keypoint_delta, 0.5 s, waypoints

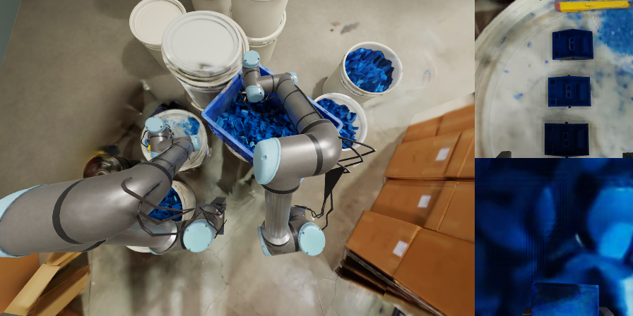R 54 808 486, 0 100 -1, -35 -1 -94, 50. L -448 852 212, -26 96 -3, -4 2 100, 86. Camera 1308, -1 99 13, 100 1 0

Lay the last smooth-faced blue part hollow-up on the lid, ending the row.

R514307483479501477480495510 L459311490612512489589497481
